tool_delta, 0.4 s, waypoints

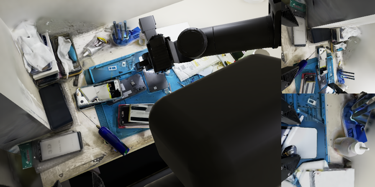R 39 855 446, -10 94 33, 95 0 30, 71. L -162 692 39, -20 50 84, 97 0 23, 85. Camera 862, 0 93 36, 100 0 0

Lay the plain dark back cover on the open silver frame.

R509500466500499500493 L500500500500500500501
